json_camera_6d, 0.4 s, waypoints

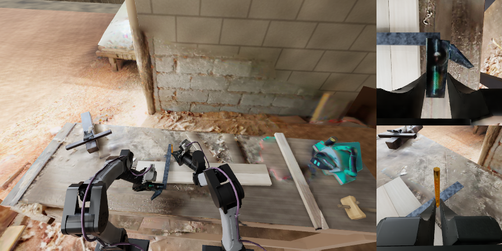R -85 159 930, -77 -45 46, 64 -49 59, 7. L -195 306 825, 70 49 51, -3 75 -66, 37. Camera 894, 3 -67 -75
{"right": {"position": [-0.085, 0.159, 0.930], "rotation": [0.040, -0.745, -0.666, 0.640, -0.493, 0.589], "gripper": 0.007}, "left": {"position": [-0.195, 0.306, 0.825], "rotation": [0.709, -0.451, -0.542, -0.033, 0.747, -0.664], "gripper": 0.037}}

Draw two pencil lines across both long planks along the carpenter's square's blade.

{"right": {"position": [-0.084, 0.171, 0.928], "rotation": [0.025, -0.751, -0.660, 0.621, -0.506, 0.599], "gripper": 0.000}, "left": {"position": [-0.193, 0.305, 0.824], "rotation": [0.701, -0.459, -0.547, -0.030, 0.746, -0.665], "gripper": 0.000}}
